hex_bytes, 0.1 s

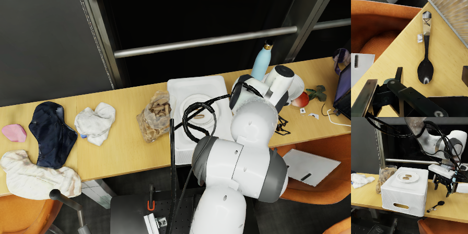R 350 1072 524, -7 99 -11, -82 0 58, 83. Camera 1188, 0 89 46, 100 0 0

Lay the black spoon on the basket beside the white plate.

800800800800800800104
